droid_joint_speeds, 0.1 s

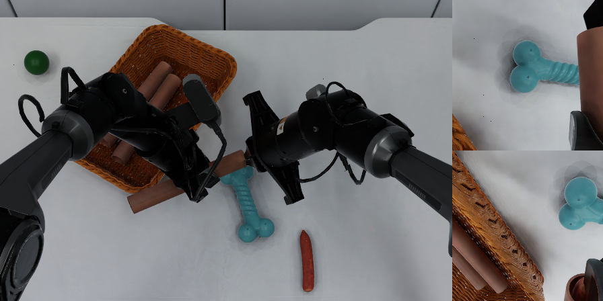R joints 32 119 -87 14 40 86, 398 -4 117, 23 36 -90, -85 -37 -37, 0. L joints -19 118 -82 -40 52 70, 375 64 120, 2 -52 -85, -89 -40 23, 26. Camera -7 38 931, 46 0 -89, -1 -100 0

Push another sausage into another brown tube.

[0.00, 0.01, 0.00, 0.00, -0.01, -0.01, 1.00, 0.00, 0.00, 0.00, 0.00, 0.00, 0.00, 0.78]
